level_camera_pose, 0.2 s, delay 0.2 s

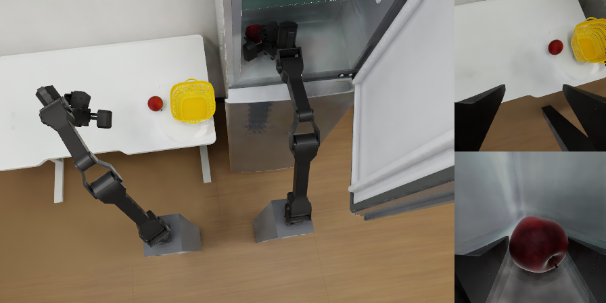R 104 867 745, -51 35 79, 85 3 53, 82. L -482 960 460, 9 88 46, 99 -4 -13, 86. Camera 1224, 0 95 32, 100 0 0
R526717436449535579585503553082 L380740365509588546599496487086

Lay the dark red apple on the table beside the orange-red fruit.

R526717436449535579585503553068
